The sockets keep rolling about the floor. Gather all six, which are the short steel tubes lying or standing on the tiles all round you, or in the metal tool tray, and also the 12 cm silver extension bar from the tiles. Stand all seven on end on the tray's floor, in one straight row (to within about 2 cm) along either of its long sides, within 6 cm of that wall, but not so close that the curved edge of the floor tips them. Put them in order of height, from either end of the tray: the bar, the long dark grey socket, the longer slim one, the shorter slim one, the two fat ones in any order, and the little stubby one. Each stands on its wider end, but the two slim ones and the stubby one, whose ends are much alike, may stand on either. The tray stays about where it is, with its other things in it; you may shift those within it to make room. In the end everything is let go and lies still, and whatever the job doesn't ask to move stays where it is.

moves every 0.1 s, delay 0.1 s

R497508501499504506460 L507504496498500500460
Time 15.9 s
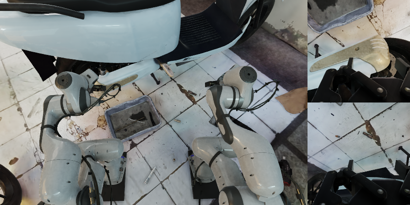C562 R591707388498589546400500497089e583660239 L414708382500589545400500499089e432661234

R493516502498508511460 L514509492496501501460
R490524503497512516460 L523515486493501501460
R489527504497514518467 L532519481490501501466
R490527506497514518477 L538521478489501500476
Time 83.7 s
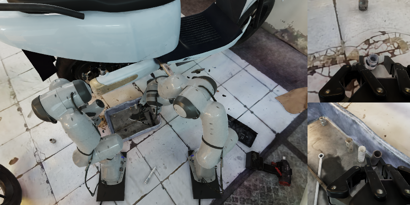C562 R469793402433569526535499594022e546654338 L355799351435571474463500593049e411643329

R503506498
R503506497
R503506497
R503506497
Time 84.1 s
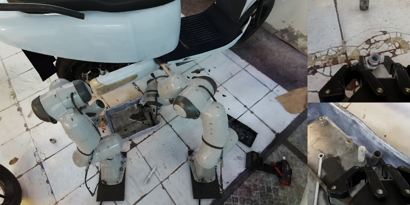C562 R469793402433569526535499593022e546654338 L355799350435571474463500593049e411643329

R503506498
R503506497499500499514 L500499501500500501460
R503506497499500499510 L499499500500500501460
R503506498499500499510 L499499500500500501460
R502504498 L499499500500500501464
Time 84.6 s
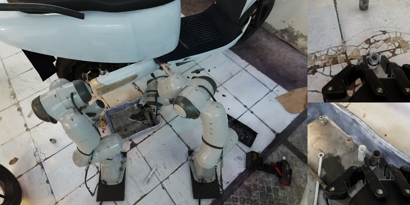C562 R470794402433570525535500593031e545654339 L356799351435571474464500593031e411643329

L499499500500500501473
R499495501 L499499500500500501474
R499494501 L499499499500500501474
R500495500 L499499499
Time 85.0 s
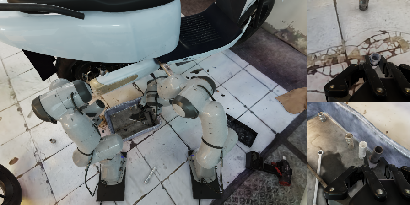C562 R470796402434570525535500594032e545655339 L356799351435571474464500593026e411643329

R501496499 L499500499
R501496499
R501496499
R502491499 L500500501
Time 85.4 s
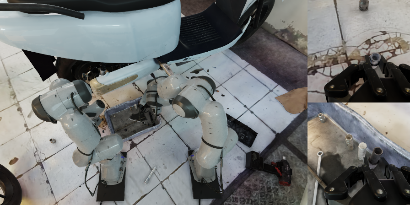C562 R470795402433570525535500593032e545655339 L355799350434571474464500593026e411643329

R503486499501500501500 L500501501500500499490
R507484497
R511484494
R517482491 L501497501
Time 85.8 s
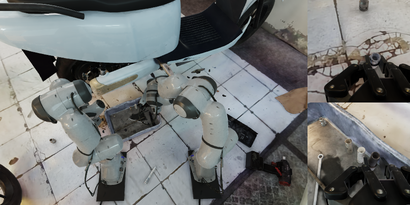C562 R469792403433569526535499594032e546654338 L355799350434571474464500593026e411643329

R521480489 L501493501
R520477478499497500500 L504488502
R518475468499493500500 L507483503
R511479455498489500500 L514481505499502498490
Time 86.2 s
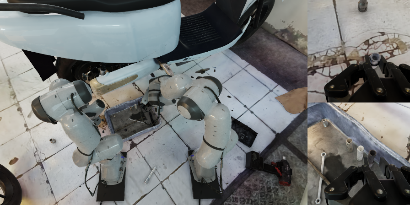C562 R474786400433569526534497594032e550649333 L355797352434571475464499593026e413642327

R504484447498487501500 L519480508498505498490
R498489443498485503500 L526484512498508498490
R495493442498484504500 L531488514497510498490
R495495443498483504500 L534489514497512499490
